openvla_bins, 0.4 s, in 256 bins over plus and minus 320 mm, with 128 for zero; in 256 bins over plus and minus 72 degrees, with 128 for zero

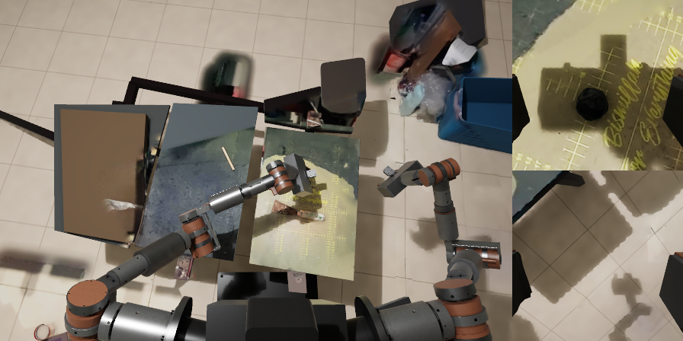R 499 36 1279, 1 6 100, 76 -65 3, 72. L 206 36 1324, 52 17 84, 22 92 -32, 72. Camera 1346, -1 -32 -95

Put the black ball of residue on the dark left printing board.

128 128 128 128 128 128 254 128 129 135 128 128 128 226
